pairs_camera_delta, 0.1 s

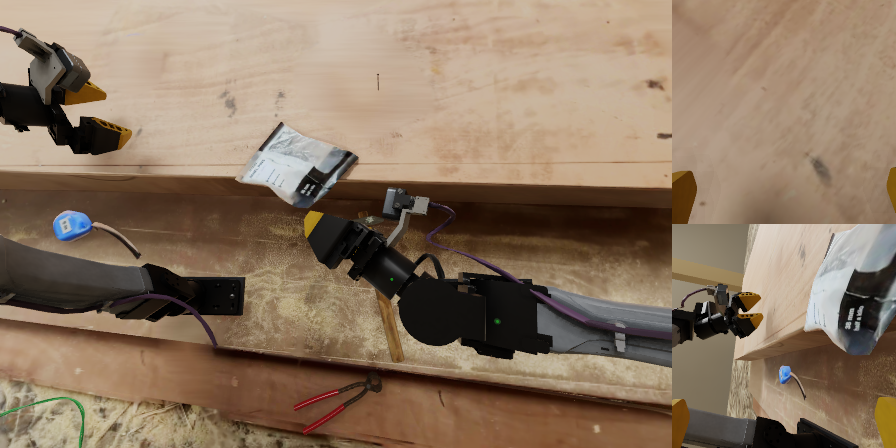R -9 -1 373, -73 -58 35, 36 10 93, 93. L -413 -203 472, 52 -24 82, 61 77 -16, 93. Camera 616, -1 -17 -98

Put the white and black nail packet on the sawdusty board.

R: position x=-1 y=-12 z=+29 rotation rx=-1.1 ry=-7.2 rz=+17.3 grip=+1 | L: position x=+0 y=+0 z=-1 rotation rx=+0.2 ry=-0.1 rz=+0.0 grip=+1
